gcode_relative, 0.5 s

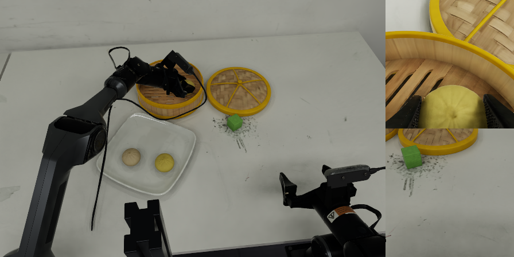R 167 -286 120, 91 8 -41, 9 -100 0, 100. L 549 -44 55, 35 -69 -64, -89 -46 2, 44. Camera -114 4 721, 59 -6 -81, -10 -99 0

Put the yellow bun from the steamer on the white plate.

T2 G91 G1 X-45.0 Y24.7 Z53.8 A1.8 B1.2 C-0.3 S0.0
